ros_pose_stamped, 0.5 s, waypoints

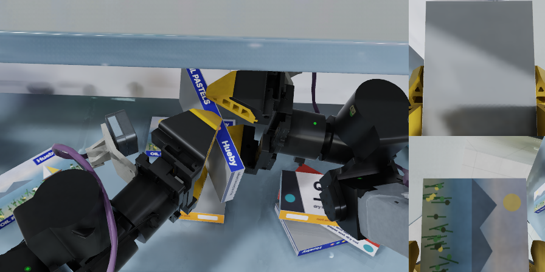R 265 -1 205, 10 99 13, 24 10 -97, 92. L 229 5 197, 80 -59 13, -24 -10 97, 84. Camera -112 -11 558, 70 4 -72, 5 -100 0
right_pose: {position: {x: 0.2647, y: -0.0008, z: 0.2054}, orientation: {x: -0.660, y: -0.044, z: -0.122, w: 0.740}}
right_gripper: {position: 0.0922}
left_pose: {position: {x: 0.2292, y: 0.0051, z: 0.1970}, orientation: {x: 0.618, y: 0.229, z: 0.411, w: 0.630}}
left_gripper: {position: 0.0842}

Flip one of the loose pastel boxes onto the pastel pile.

right_pose: {position: {x: 0.2611, y: 0.0040, z: 0.2055}, orientation: {x: -0.660, y: -0.046, z: -0.114, w: 0.741}}
right_gripper: {position: 0.0930}
left_pose: {position: {x: 0.2292, y: 0.0051, z: 0.1970}, orientation: {x: 0.618, y: 0.228, z: 0.412, w: 0.630}}
left_gripper: {position: 0.0436}
